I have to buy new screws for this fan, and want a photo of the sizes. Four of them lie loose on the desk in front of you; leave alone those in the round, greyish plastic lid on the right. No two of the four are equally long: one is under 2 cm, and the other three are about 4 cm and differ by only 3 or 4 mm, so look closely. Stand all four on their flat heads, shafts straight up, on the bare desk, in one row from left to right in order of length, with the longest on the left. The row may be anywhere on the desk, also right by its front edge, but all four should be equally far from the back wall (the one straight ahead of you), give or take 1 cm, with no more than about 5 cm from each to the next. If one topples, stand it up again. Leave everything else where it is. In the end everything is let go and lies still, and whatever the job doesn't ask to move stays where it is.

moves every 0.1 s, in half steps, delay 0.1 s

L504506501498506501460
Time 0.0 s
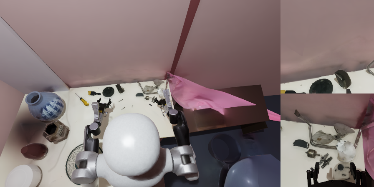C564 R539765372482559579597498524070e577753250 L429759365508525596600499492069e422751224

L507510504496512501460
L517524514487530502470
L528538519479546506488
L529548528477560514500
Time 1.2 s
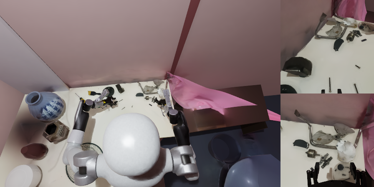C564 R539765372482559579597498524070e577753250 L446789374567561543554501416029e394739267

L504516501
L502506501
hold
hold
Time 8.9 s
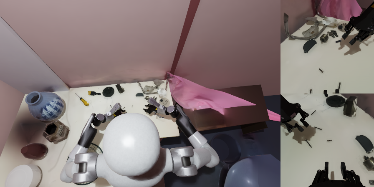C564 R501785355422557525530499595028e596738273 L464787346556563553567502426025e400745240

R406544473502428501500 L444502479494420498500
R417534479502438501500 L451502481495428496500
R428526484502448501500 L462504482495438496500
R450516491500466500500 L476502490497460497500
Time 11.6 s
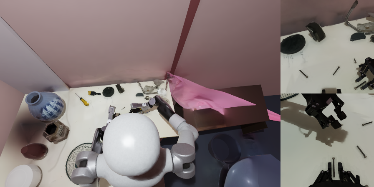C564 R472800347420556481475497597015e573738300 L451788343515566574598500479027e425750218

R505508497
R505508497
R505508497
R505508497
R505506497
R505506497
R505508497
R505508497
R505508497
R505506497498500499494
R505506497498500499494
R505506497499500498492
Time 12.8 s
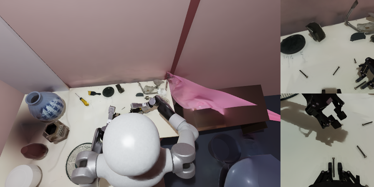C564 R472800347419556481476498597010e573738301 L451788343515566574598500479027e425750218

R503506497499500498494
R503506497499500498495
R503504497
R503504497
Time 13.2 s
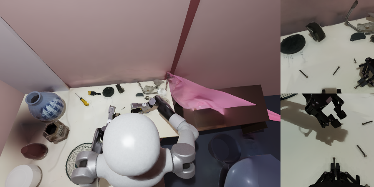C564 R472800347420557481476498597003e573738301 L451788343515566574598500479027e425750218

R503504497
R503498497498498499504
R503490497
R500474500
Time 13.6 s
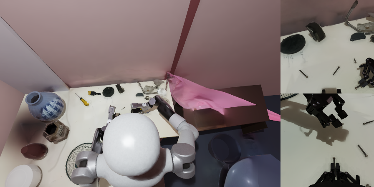C564 R473800346420557480475499597003e573738301 L451788343515566574598500479027e425750218

R498460501
R494460505
R496468505
R495480503
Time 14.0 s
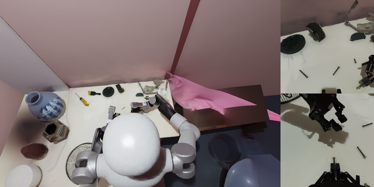C564 R473795346421558480475500597003e575737301 L451788343515566574598500479027e425750218

R495486503
R495490503
R497490503
R497490503
R495490503
R495490503
R495490503
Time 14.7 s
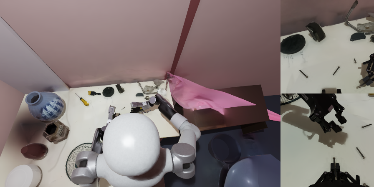C564 R473794346421557480475500597003e575736301 L451788343515566574598500479027e425750218

R495494503
R495494503
R495494503
R496494501
R496494501
R498494501
R498494501
R498496501
hold
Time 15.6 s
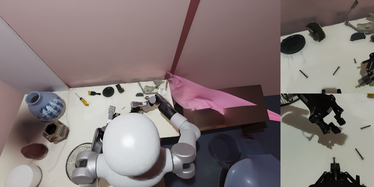C564 R473794346420557480475499597003e575736301 L451788343515566574598500479027e425750218

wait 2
R500496500
R500492500
R497488503508498500500
R496484507516496501500
R490488514532490504500
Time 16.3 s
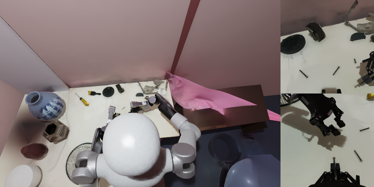C564 R472791347420558482474493596003e576736301 L451788343515566574598500479027e425750218

R485494521545484503500
R480498523554478502500
R479498527561476500500
R478498525561474498500
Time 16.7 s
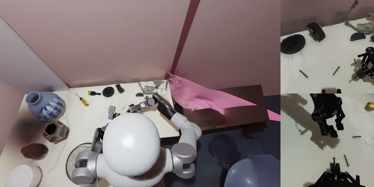C564 R468790353421561494461457581003e576734303 L451788343515566574598500479027e425750218

R476498524562472496500
R475498526559472491500
R474498523557472490500
R473496525558470489500
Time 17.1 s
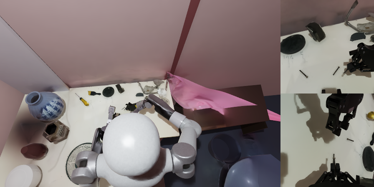C564 R464791358425565507444431546003e575732306 L451788343515566574598500479027e425750218

R474498523557470484500
R471494525553468483500
R472496523552466480500
R473498527553466479500
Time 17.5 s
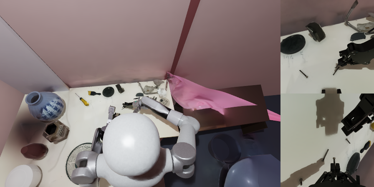C564 R459791364431570518429430501003e571728311 L451788343515566574598500479027e425750218

R473498525549466475500
R475498528547466475500
R473496527546464472500
R473498527543464469500
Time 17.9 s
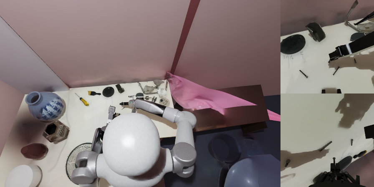C564 R455792369439575527422451460003e563722316 L451788343515566574598500479027e425750218

R470494529543462469500
R473496527539464470500
R475498526535464469500
R481504521527472475500
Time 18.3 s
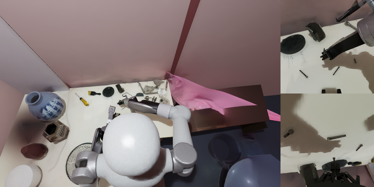C564 R450792375448579534430484431003e554716321 L451788343515566574598500479027e425750218

R485510516520478481500
R492518506510488488500
R498518501504496495500
R500516500
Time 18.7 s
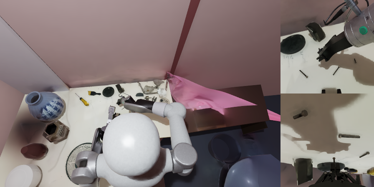C564 R448794377452580537436497423003e548713323 L451788343515566574598500479027e425750218

R501516498
R499512498
R499512498
R499508498
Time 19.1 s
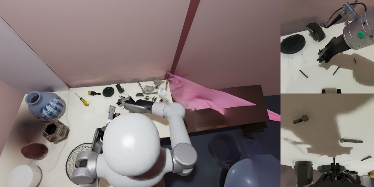C564 R448796378452580537436497423003e547714322 L451788343515566574598500479027e425750218

R501506496
R501504498
R501504498
R501504498
R501504498
R501504498
hold
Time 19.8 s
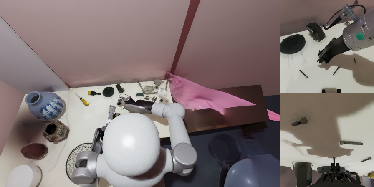C564 R448797377452580537436497423003e547714322 L451788343515566574598500479027e425750218

hold
R500502500500500500516
R500502500500500500516
R501500498500500500512
hold
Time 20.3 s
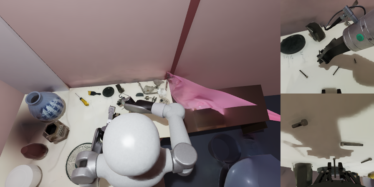C564 R448797377452580537436497423018e547714322 L451788343515566574598500479027e425750218

hold
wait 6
R500496500
R502492499
R507480496
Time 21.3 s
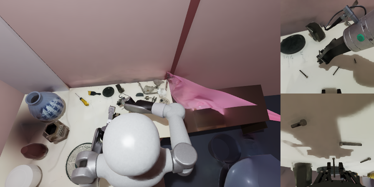C564 R448796377452580537436497423018e548714322 L451788343515566574598500479027e425750218

R511472493
R510464495499500502500
R509460497497502503500
R519462500491512510500
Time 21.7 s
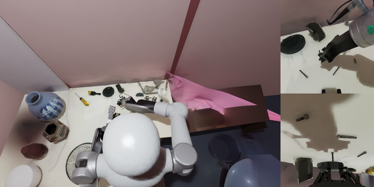C564 R450790375452580536435495424018e553712323 L451788343515566574598500479027e425750218

R527466502484522518500
R544482501473534527500
R553494498465542533500
R561504498458544535500
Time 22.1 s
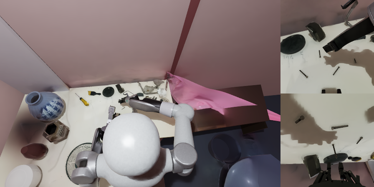C564 R457784375445576533423469444018e563715320 L451788343515566574598500479027e425750218

R561506498453544536500
R563504499450546533500
R563504499449546530500
R561504498446544532500
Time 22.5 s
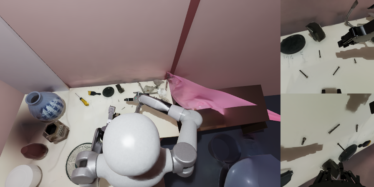C564 R468784374435572526424436487018e575720314 L451788343515566574598500479027e425750218

R563506499447542530500
R565506501444542527500
R565506501440542525500
R563506500439540523500
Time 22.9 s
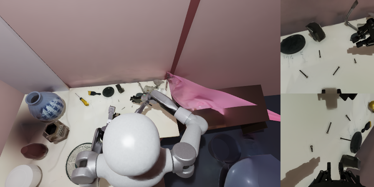C564 R480784373427566517443427538018e583723308 L451788343515566574598500479027e425750218

R563508500438538519500
R563506500436538516500
R562504502435536515500
R562504502433534513500
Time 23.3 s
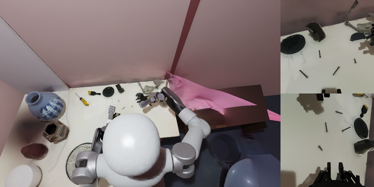C564 R492784373421561506468451581018e586725305 L451788343515566574598500479027e425750218

R562504502432534510500
R552502501441528507500e496506499
R544504501451524504500
R523502501468516503500
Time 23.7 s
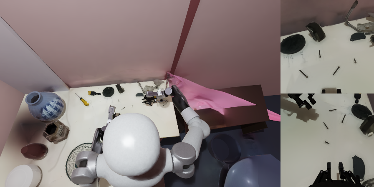C564 R503784373418558497489491599018e586725304 L451788343515566574598500479027e425750218

R514502502481508500500
R504500501492502500500
hold
hold
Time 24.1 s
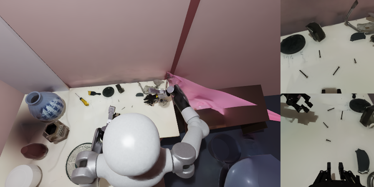C564 R505784373418557495493499600018e586725305 L451788343515566574598500479027e426750218

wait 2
L507502504
L514506509498502499500
L540512525496502501500
L561516540493502502500
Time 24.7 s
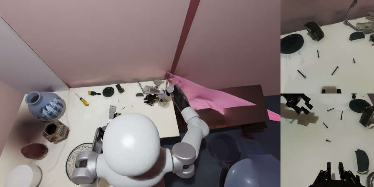C564 R505784373418557495493499600018e585725305 L454790345515568572598501479027e428752222

L584518553492504500500
L592520562491504501500
L589518559493504502500
L580514552494504500500e532510579
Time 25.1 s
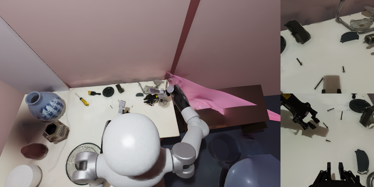C564 R505784373418557495493499600018e585725305 L471795355516572567597500477027e437756235

L552510535e510504557
L526502525
L509500511
L505498506
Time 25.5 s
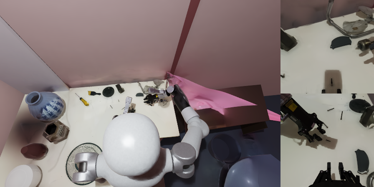C564 R505784373418557495493499600018e585725305 L478797359517574565597500476027e440756244

hold
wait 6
L501500504
L503502511
L507504525
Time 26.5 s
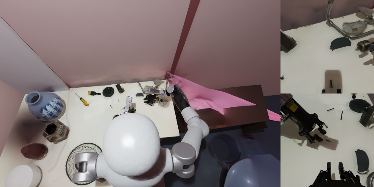C564 R505784373418557495493499600018e585725305 L479797361516574565597500476027e440756246

L510506536e488500545
L510510535500502500494e482498545
L502512528501502504494
L502514513499500502490
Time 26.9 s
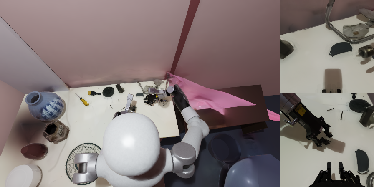C564 R505784373418557495493499600018e585725305 L481799367516574565597500475023e439756252

L503512505500500500493
L500508500500500500495e473500513
L501508498e469498513
L494508498499502502491
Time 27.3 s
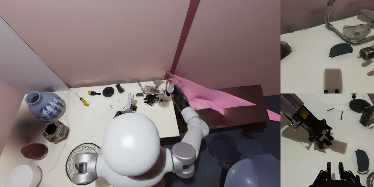C564 R505784373418557495493499600018e585725305 L481800368517573566597500476016e437756254

L495506496498500501494
L497506497498500501493
L499504498498500499495
L499504498498500499495
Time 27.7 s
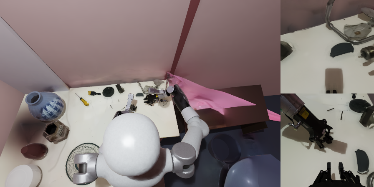C564 R505784373418557495493499600018e585725305 L481800368516574566597500476004e435756255

L499504498
L499504498
L499504498
L499500498500500500504
L499498498
L501490498
L499484498e483498509
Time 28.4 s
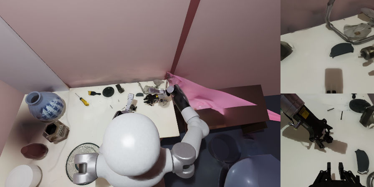C564 R505784373418557495493499600018e585725305 L481799368516574565597501476004e435756255

L501484498e478498510
L495488503
L499494502
hold
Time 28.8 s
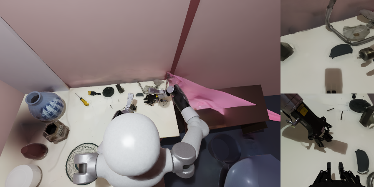C564 R505784373418557495493499600018e585725305 L481797367516574565597500476004e433756256

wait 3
L498498499
hold
L500498500500510500500
L502498501500518500500e444490527
L498498506499534502500e408476547
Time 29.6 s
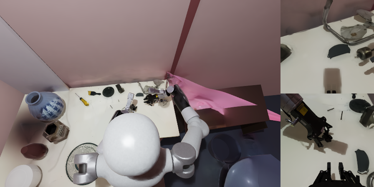C564 R505784373418557495493499600018e585725305 L482797367522574564595498469004e426754260

L496498511501548502500
L491498514503556503500
L492500512503562505500
L489500515503562505500
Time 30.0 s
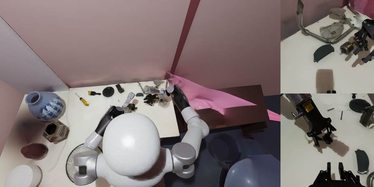C564 R505784373418557495493499600018e585725305 L485797367546574549574498433004e409745272

L488498517503562505500
L490498518503562505500
L492498519503562503500
L495500517501556502500
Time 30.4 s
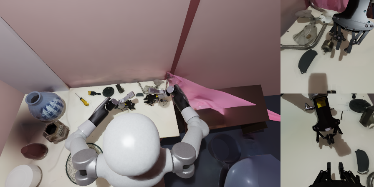C564 R505784373418557495493499600018e585725305 L485797368564573524536499407004e402731288

L498500514501550502500
L503504511501536502500
L501512509501522502500
L503512503500510500500
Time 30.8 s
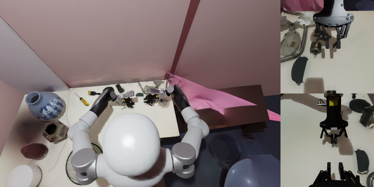C564 R505784373418557495493499600018e585725305 L484798370567574506509500400004e407725298

L500512500
L501508498
L501504496
L503504497500500500514
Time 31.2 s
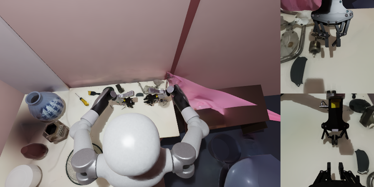C564 R505784373418557495493499600018e585725305 L484799370567574506508500400004e409725299

L501504496500500500512
L501504496500500500508
L501504496
L499504496
